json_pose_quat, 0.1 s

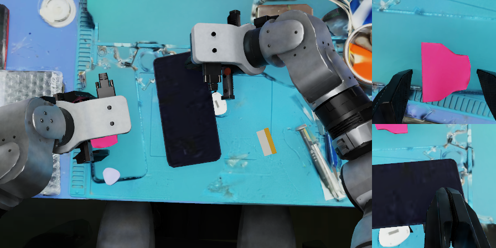R 279 6 35, -5 76 -65, 100 6 -1, 0. L 189 136 17, 5 -30 -95, -98 -19 1, 66. Camera 146 1 715, 7 2 -100, 0 -100 -2
{"right": {"position": [0.279, 0.006, 0.035], "rotation": [0.309, -0.625, -0.658, -0.283], "gripper": 0.000}, "left": {"position": [0.189, 0.136, 0.017], "rotation": [0.103, 0.763, -0.628, 0.117], "gripper": 0.066}}

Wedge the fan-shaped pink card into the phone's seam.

{"left": {"position": [0.183, 0.137, 0.009], "rotation": [0.106, 0.763, -0.628, 0.114]}}
